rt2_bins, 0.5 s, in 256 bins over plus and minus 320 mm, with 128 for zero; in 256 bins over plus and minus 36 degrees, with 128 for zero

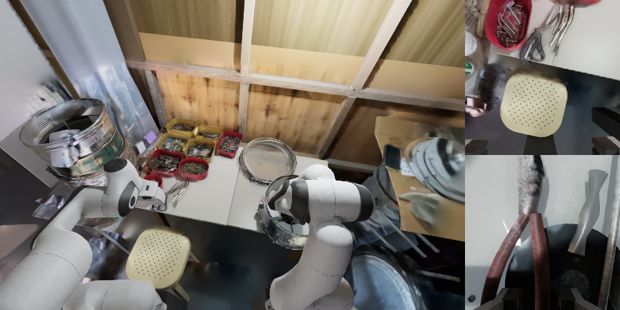R 422 -395 34, 0 0 -100, -98 -22 0, 27. L 329 300 301, 0 0 -100, 0 -100 0, 78. Camera -74 -35 1114, 64 -4 -77, -3 -100 3

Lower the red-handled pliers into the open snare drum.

0 128 128 135 128 128 128 162 128 128 128 128 128 128 0
